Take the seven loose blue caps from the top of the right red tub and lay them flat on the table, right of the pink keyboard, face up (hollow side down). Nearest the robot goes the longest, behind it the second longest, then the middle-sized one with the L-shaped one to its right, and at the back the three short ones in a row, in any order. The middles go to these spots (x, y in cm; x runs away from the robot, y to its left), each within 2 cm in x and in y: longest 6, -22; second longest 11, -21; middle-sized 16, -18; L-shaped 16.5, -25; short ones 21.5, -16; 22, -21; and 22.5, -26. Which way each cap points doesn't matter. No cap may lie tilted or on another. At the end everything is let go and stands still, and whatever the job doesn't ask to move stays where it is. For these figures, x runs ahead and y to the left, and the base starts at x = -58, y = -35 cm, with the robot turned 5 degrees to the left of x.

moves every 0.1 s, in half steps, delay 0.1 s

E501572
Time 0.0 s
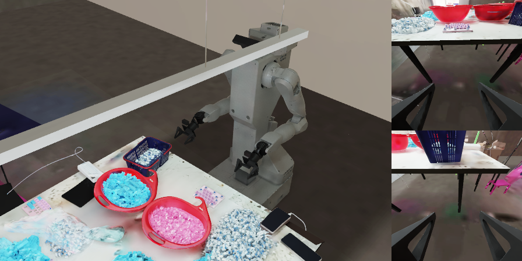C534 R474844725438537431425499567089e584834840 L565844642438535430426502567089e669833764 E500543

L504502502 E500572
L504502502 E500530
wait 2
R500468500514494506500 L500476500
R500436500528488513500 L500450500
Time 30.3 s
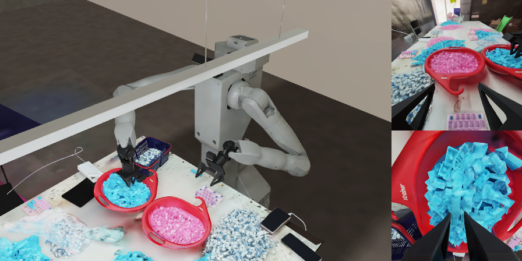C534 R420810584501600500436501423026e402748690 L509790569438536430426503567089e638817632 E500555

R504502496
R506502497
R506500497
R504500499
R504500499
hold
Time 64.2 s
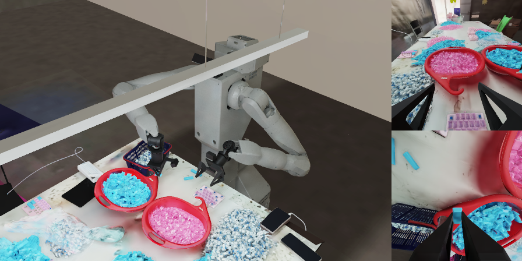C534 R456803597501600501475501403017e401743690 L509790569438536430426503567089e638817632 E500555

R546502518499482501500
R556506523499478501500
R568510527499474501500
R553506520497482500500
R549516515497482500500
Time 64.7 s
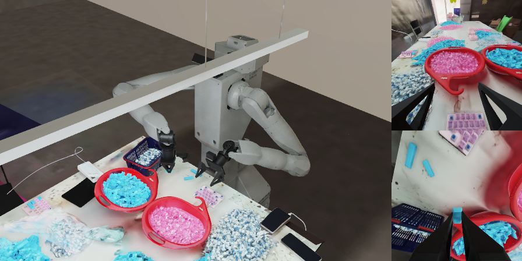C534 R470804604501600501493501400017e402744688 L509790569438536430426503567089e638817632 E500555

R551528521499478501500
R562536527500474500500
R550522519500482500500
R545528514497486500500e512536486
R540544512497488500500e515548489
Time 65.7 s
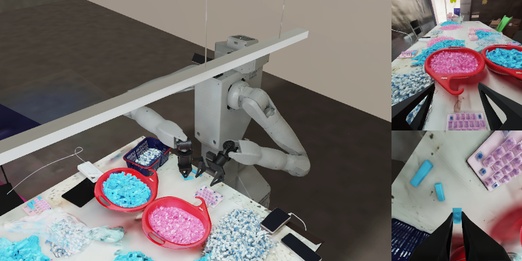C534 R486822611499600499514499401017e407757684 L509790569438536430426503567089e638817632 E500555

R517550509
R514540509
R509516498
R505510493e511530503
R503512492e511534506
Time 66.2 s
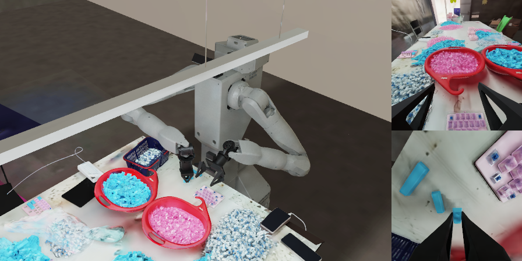C534 R488830613500600500514500401017e409766686 L509790569438536430426503567089e638817632 E500555

R506520500
R505522506
R501510499
R502508496
R500510494e510524505
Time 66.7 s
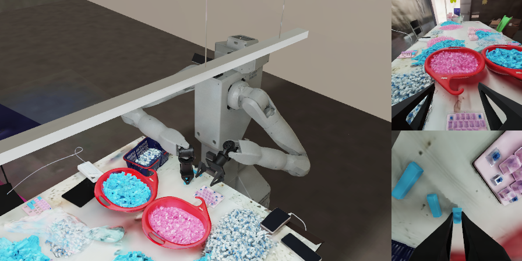C534 R489834614501600501513501401017e410771687 L509790569438536430426503567089e638817632 E500555

R500508494499500501514e510526508
R506510503501500499514
R504502499500500500510
R500498497
R500498497
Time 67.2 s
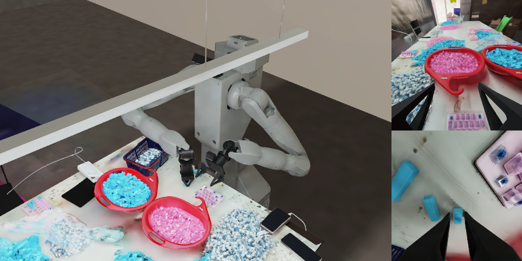C534 R489836613500600501514501401029e411774688 L509790569438536430426503567089e638817632 E500555

R500496497
R502496496
R502496496
R500496497
R500496497
R500496497
R502498496
R502496496
R500498497
R500498497
R500480497
R500464497
R495436494499494501512
R491414490497490500512
R475400482497482500507
R462396475497478500500
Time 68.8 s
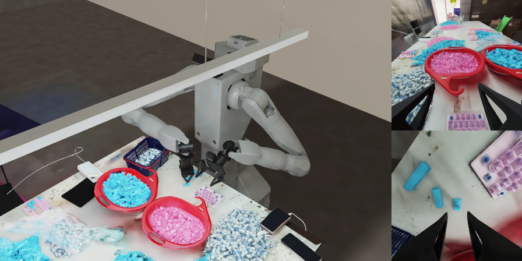C534 R488824612500600501519501402040e409768686 L509790569438536430426503567089e638817632 E500555

R439406472499478501500e471410504
R427414467499478501500e470404511
R420428462497480503500
R423446462496486501500
R433466471500488500500
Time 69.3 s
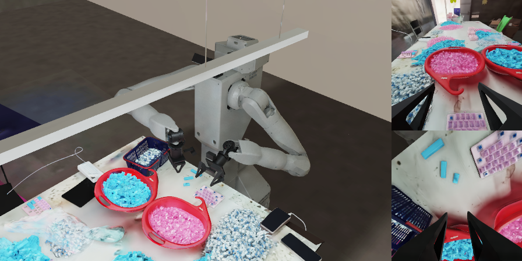C534 R475803606500600500538500408040e404750687 L509790569438536430426503567089e638817632 E500555

R435480473500486500500e488454514
R432484470500486500500e488454511
R428480465497486500500
R428482462497486500500
R431496468500486500500
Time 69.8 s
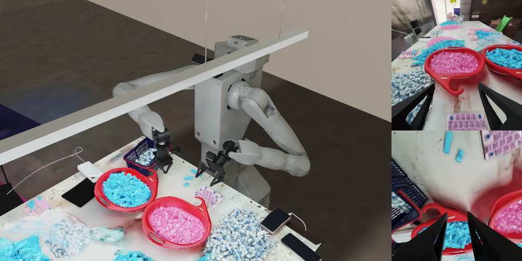C534 R457799598500600500552500415040e401744690 L509790569438536430426503567089e638817632 E500555

R431498468500486500500
R431498468500486500500
R431498468499486499500
R431496468497486500500
R431496468497486500500
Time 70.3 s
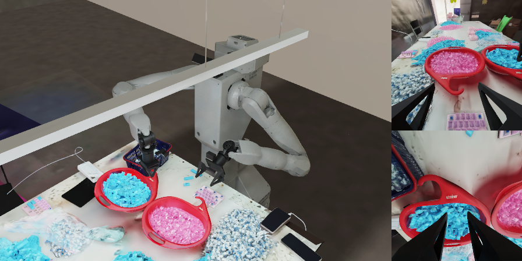C534 R440800590500600501563500423040e401743691 L509790569438536430426503567089e638817632 E500555

R431496468500486500500
R431496468500486500500
R432496467500486500500
R435498467500486500500
R440498463497484500500
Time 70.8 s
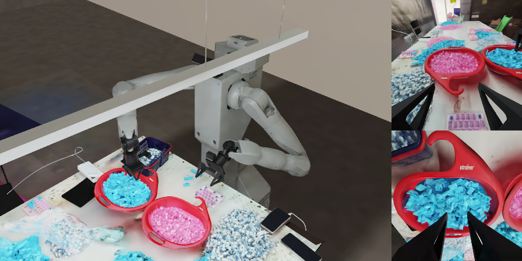C534 R421799584500600501572501431040e401742690 L509790569438536430426503567089e638817632 E500555

R441506465497486500500
R442512469500492500500
R450516472500494500500
R474514480
R491524490
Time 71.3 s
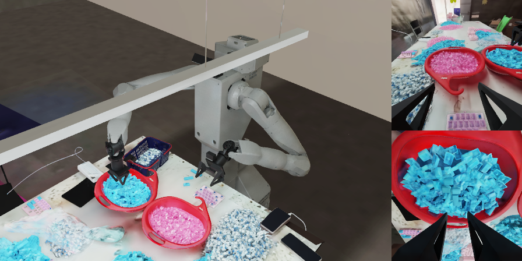C534 R408801578500600500577500436040e403743686 L509790569438536430426503567089e638817632 E500555

R502528493
R504530496
R504526496
R503520497
R502512496
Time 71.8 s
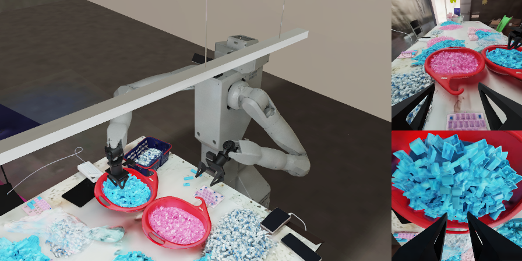C534 R407807577500600500577500437040e404746685 L509790569438536430426503567089e638817632 E500555

R504512496
R504514496
R506516497
R504514499
R504508499
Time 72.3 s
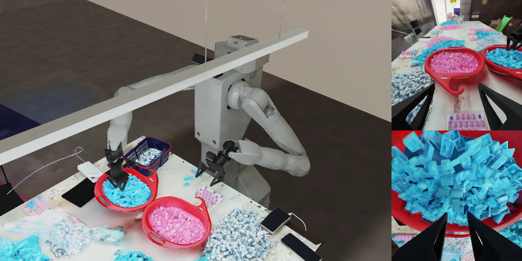C534 R407810577500600500577500437040e404748685 L509790569438536430426503567089e638817632 E500555

R503502497
R504500496
R504500496
R504500496
R504500496
R504500496
R503500497
hold
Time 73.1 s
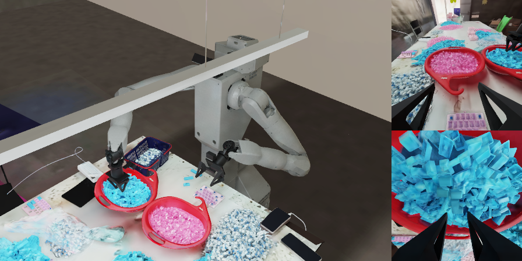C534 R407811577500600500578500437040e404748685 L509790569438536430426503567089e638817632 E500555

hold
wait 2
R500504503
R500512506
R500516506
R500516503
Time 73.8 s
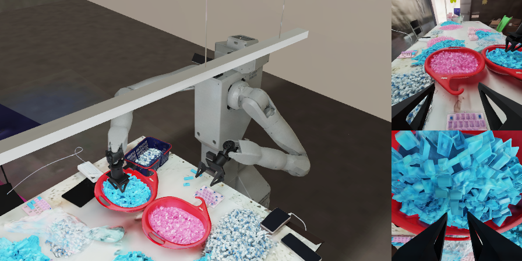C534 R408812576500600499578500437040e405749685 L509790569438536430426503567089e638817632 E500555

R500512503
R499508501
hold
hold
R499500501500500500478
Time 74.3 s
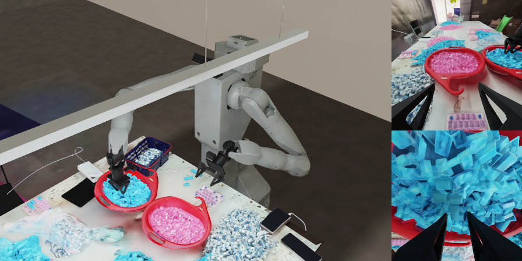C534 R408815577500600500578500437040e405751685 L509790569438536430426503567089e638817632 E500555

R499500501500500500478e500508503
R501500501499500499488
R504506504501500499494
R503502503501502499494
R503500500500500500494
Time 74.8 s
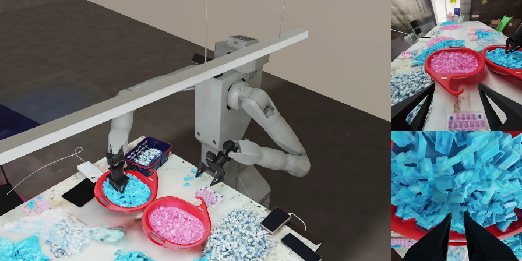C534 R407815577499600499578500437025e405751685 L509790569438536430426503567089e638817632 E500555

R501486501500500500504
R497472503
R499448501
R500430500
R503434500
R501446501
R500470503
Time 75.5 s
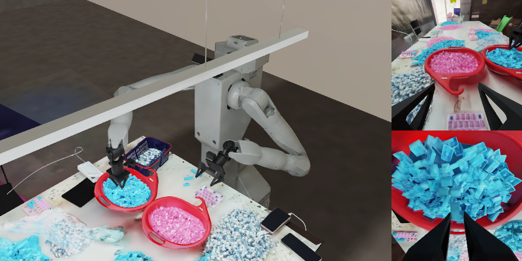C534 R408804577499600500579501438025e404746685 L509790569438536430426503567089e638817632 E500555

R500488503
R499494501
R497496503
R499496501
R499496501
R499496501
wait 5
R526498517
R551498535
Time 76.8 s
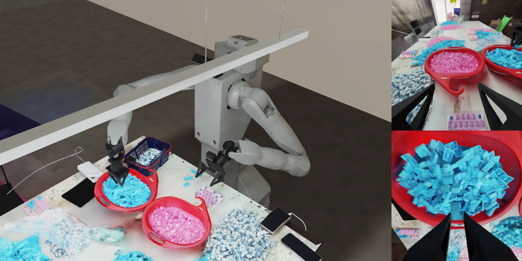C534 R410802578499600500578500437025e403745687 L509790569438536430426503567089e638817632 E500555

R548498532
R544500533
R549500536
R556500544
R562500544
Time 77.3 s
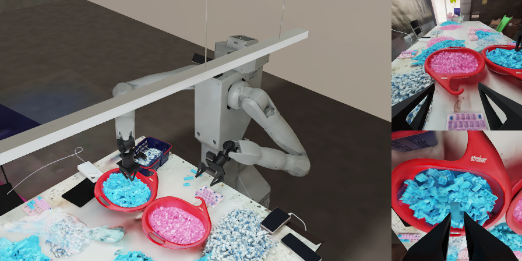C534 R423801586499600499578500437025e400745693 L509790569438536430426503567089e638817632 E500555

R562502544
R562502544
R560502543e493492519
R562500544e494490517
R560498543
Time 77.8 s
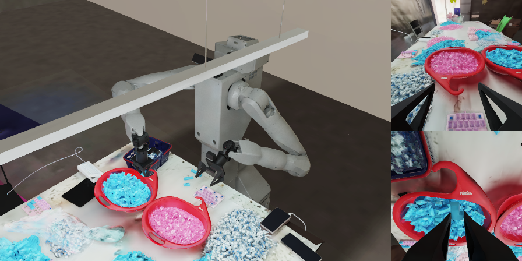C534 R437803596499600500578501437025e399745697 L509790569438536430426503567089e638817632 E500555

R560494540
R560496540
R562496541
R562504541
R560510540
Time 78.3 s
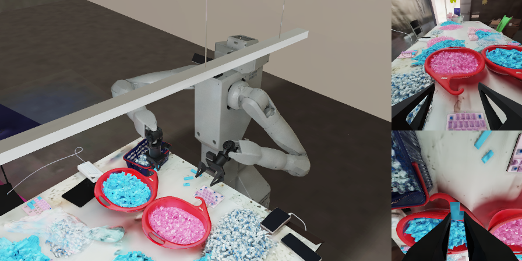C534 R452803606500600500578500437025e398745700 L509790569438536430426503567089e638817632 E500555

R560514540
R556526538
R555536537
R552540534
R549548531
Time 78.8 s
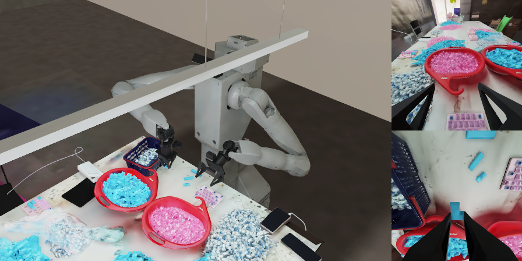C534 R465809617499600500577501437025e398750701 L509790569438536430426503567089e638817632 E500555

R544558525
R540560523e514560501
R535562517e514566504
R526564514
R518552508
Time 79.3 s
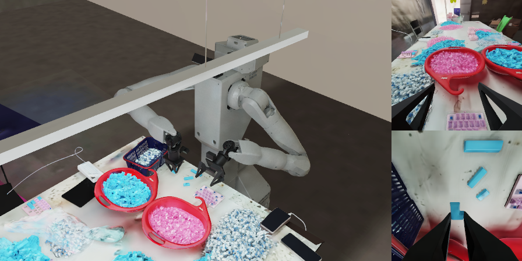C534 R473824623499600501578501437025e400760702 L509790569438536430426503567089e638817632 E500555

R513538502
R510528499e512540508
R506524497e512542508
R508526503
R506522503
